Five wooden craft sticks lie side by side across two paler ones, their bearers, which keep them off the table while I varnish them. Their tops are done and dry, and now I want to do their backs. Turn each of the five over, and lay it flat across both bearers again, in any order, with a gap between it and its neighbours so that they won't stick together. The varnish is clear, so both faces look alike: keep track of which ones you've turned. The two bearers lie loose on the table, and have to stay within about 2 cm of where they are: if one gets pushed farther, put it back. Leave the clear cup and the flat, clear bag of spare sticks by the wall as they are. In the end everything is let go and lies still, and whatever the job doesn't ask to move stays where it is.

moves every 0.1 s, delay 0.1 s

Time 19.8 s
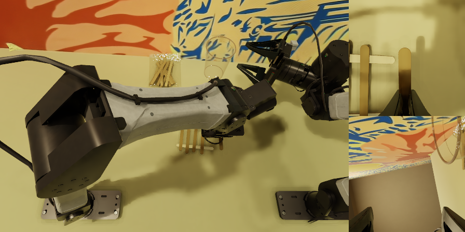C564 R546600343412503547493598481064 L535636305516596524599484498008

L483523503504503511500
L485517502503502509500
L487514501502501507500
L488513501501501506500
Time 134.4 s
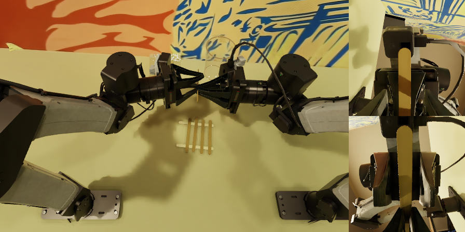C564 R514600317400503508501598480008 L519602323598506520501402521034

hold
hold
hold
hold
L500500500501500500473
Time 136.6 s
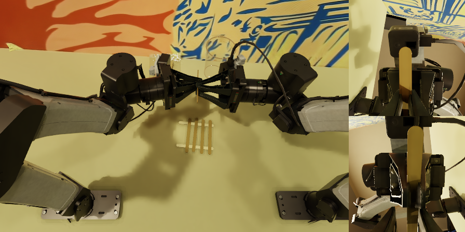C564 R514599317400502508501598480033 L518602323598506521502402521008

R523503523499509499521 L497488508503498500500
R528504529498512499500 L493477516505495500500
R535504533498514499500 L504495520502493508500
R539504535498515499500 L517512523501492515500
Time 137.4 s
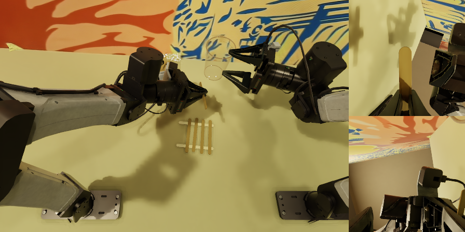C564 R534599336406502534495598482064 L523616324590538522529411534008

R530505517498510500500 L499526503518501543500
R523505511498508500500 L493523499519505544500
R508505503497503500500 L486517496520510544500
R499506498497500500500 L482513495520513544500
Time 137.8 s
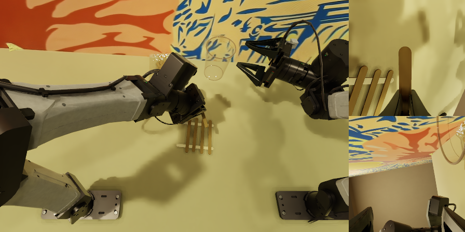C564 R545599344411501546493598483064 L522631316558578521574438525008

R497506497 L479507497520516542500
R498506498 L477505498520518540500
R499506498 L481507503517517533500
R499506498 L485510505514514527500
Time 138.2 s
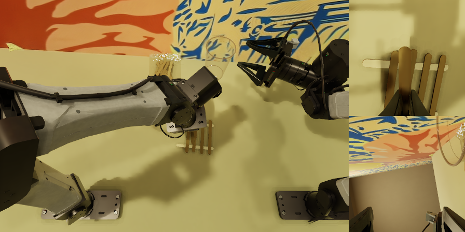C564 R546599344412501547493598484064 L514636308523595523597477501008

R499506498 L487515507509509519500
R499506498 L488517505506505513500
R499506498 L492510505504502508500
R499505498 L494507504503500505500
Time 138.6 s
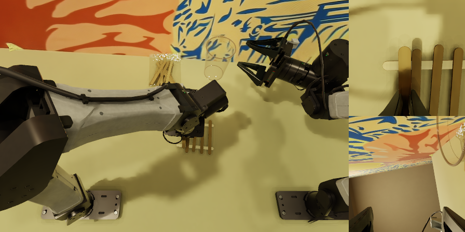C564 R546599344412501547493598484064 L510641308507596527599495489008

R499505498 L495505503502500504500
R499505498 L496505502502499504500
R499505498 L496505502502499504500
R499505498 L496504502502499503500
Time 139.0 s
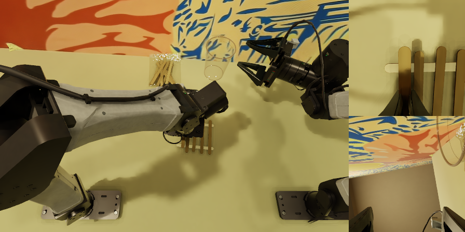C564 R546599344412501547493598483064 L509642308506596528599497489008

R499505498 L496504502501499503500
R499505498 L496504502501499503500
R500505498 L496503502501499503500
R500505498 L496503502501499503500
R500505498 L496503502501499503500
R500505498 L496503502
R500505498 L497503502
R500505498 L497503502
R500505498 L498501502
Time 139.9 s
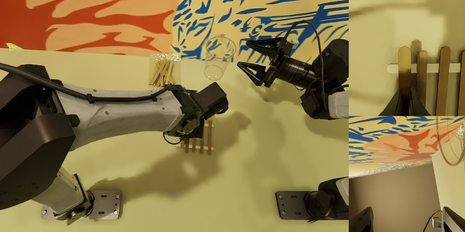C564 R546599344412501547493598483064 L509643308504596528599499489008

R500504498
R500503499
R500503499
R499502499
R500502499
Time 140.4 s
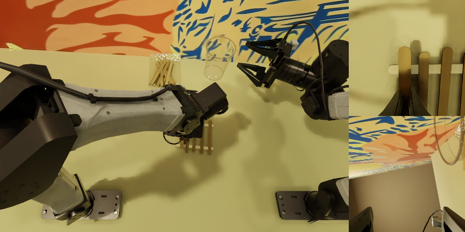C564 R546599344412502547493598482064 L508643309504596529599499489008

R500502499
R500502499
R500502499
R500502499
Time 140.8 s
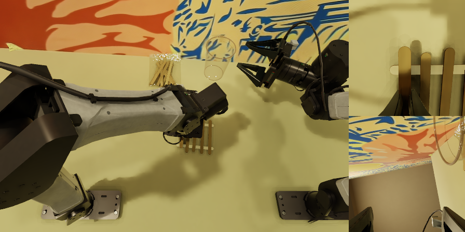C564 R546599343412502547493598482064 L508643309503596529599500489008

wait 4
L501502500
L501504500
L500506499499500501500
L499508498499500502500
L499507499
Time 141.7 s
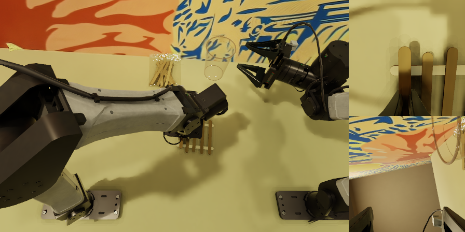C564 R546600343412502547493598481064 L508644309502596528599501489008

L499505499
L500503499
L500502499
L500502499
L500502499
L500502499
L500502499
L500502499
L499502499
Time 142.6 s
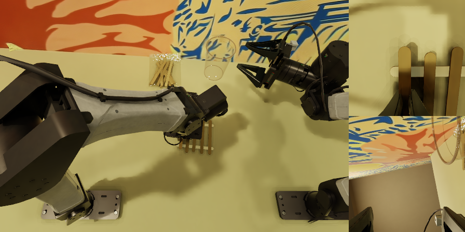C564 R546600343412502547493598481064 L508645308501596528599502489008

L498503499
L498503498
L498502498
L498502499
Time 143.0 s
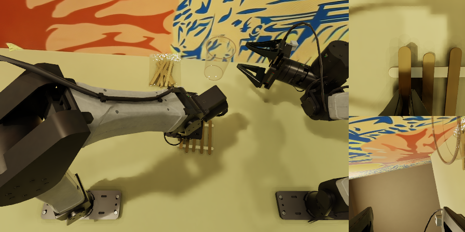C564 R546600343412502547493598481064 L508646308501596528599502489008

L498502499
L498502499
L498502499
L498502499
L498502499
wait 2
L498501499
L498501499
hold
L499501499
hold
L499501499499500501510
L499501499499500501510
L499501499499500501506
hold
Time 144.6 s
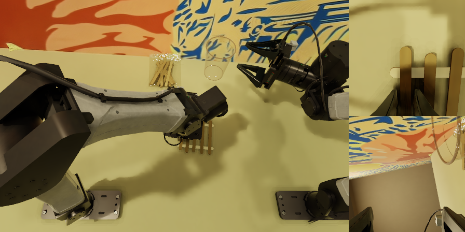C564 R546600343412502547493598481064 L508646309501596529599502489017

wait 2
L503489500501500497500
L506476503503500493500
L508468504505500490500
L510461504506500488500
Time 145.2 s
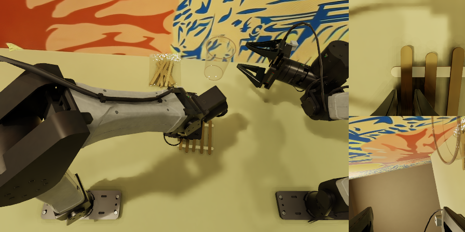C564 R546600343412502547493598481064 L508645309501596529599502489017

L507443515508499485500
L503429525509498483500
L491421535509498484508
L484416543510499485508
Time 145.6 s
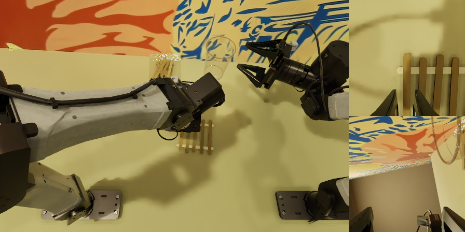C564 R546600343412502547493598481064 L506632312509593534599493492019

L473422543510501490511
L466428540509503493508
L464436533508505495511
L465440528508505496508
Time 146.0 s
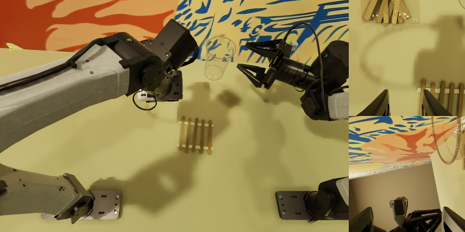C564 R546600343412502547493598481064 L494614325512591540599488498034

L477450519508506496500
L487459514508506496500
L499481506504507498500
L506499502500507500500
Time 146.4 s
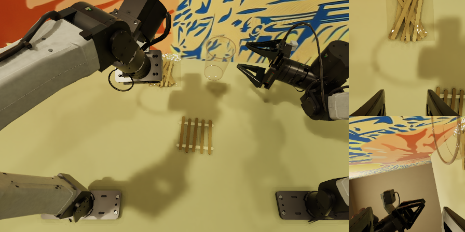C564 R546600343412502547493598481064 L484606330511590541599489498039

L507499501500505500500
L506498501500504499500
L505493501502503498500
L505491501502503497500
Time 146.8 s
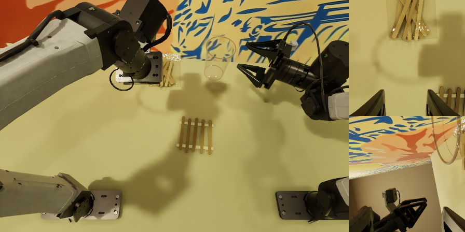C564 R546600343412502547493598481064 L484608331510591539599491495039

L505491501502503497500
L505491501502503497500
L505491501502503497500
L505491501502503497500
L504491501502503498500
L504491501502502498500
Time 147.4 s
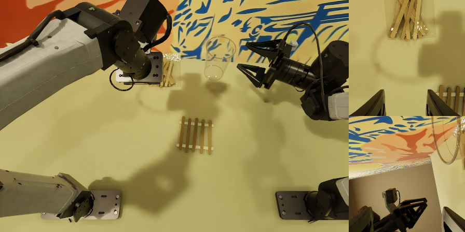C564 R546600343412502547493598481064 L485608331511591539599491494039

L503491502503501498500
L502491502503500498500
L502492502502500498500
L501492501
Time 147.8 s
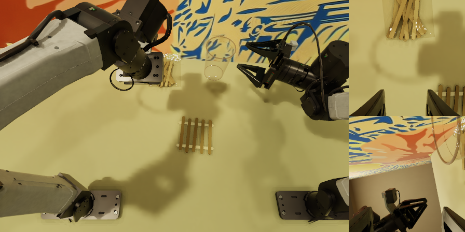C564 R546600343412502547493598481064 L485608331512591539599490493039

L502492502
L502492502
L502492502
L501492502
L501492502
L502492502
L502492501
L502492502
L501492502
L501492502
L501492502
L501492502
L501492502
L502492502
L502492501
L501493501
L500495501
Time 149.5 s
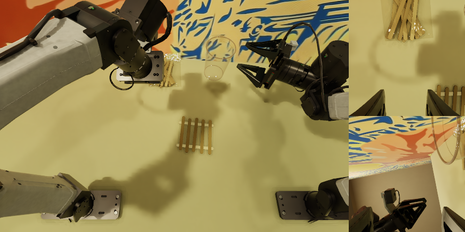C564 R546600343412502547493598481064 L485607331513591539599490492039

L500495501
L501495500
L501495500
L501495501
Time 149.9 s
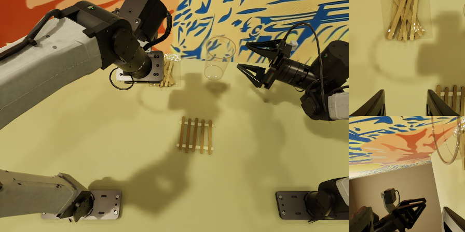C564 R546600343412502547493598481064 L485607331513591539599490492039

done
